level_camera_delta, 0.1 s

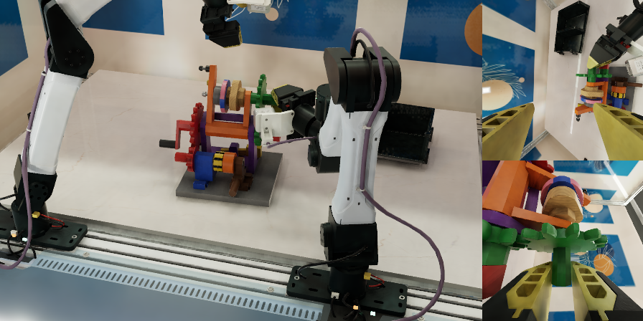R 73 573 1183, -55 -5 83, -1 -100 -7, 22. L -3 404 1181, 45 75 49, -12 59 -80, 79. Camera 756, 0 52 85, 100 0 0

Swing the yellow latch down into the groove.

R498499499500499500478 L470546515480516516499
